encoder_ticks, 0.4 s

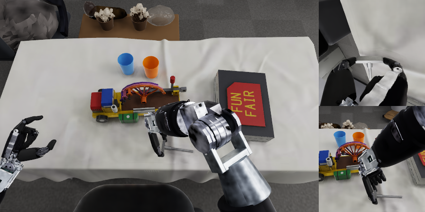R joints -123 -5 139 -80 -96 39 22, 298 -41 34, -51 -32 -80, 86 -16 -48, 56, tips 29 -5 146, 17 76 143, 2 26 75, -14 30 76, -32 34 79. L joints 18 69 -3 -108 34 -32 10, 313 307 171, 45 -88 12, 80 46 39, 69, tips -16 3 143, -7 94 137, 6 33 70, 22 35 69, 39 39 69. Camera 112 -23 772, 42 0 -91, -1 -100 0
644,1991,3625,1133,960,2496,2300,56,29,-5,146,17,76,143,2,26,75,-14,30,76,-32,34,79,2249,2834,2016,823,2433,1688,2167,69,-16,3,143,-7,94,137,6,33,70,22,35,69,39,39,69

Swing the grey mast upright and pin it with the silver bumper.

629,1929,3578,1050,1122,2440,2220,11,29,-5,146,17,76,143,2,26,75,-14,30,76,-32,34,79,2249,2834,2016,823,2433,1688,2167,75,-16,4,143,-7,93,137,6,33,70,22,35,69,39,39,69
